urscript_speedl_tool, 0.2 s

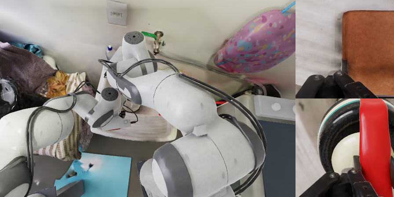R 36 827 369, 5 100 -2, 47 0 88, 34. L -70 1000 184, -1 99 -13, -98 -4 -17, 64. Camera 983, 13 94 31, 99 -14 0

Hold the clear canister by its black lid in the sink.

speedl(in_tool([-0.001, 0.001, 0.000, 0.00, 0.00, 0.00]), a=5) # right
rq_move(255) # right
speedl(in_tool([0.000, 0.000, 0.000, 0.00, 0.00, 0.00]), a=5) # left
rq_move(185) # left
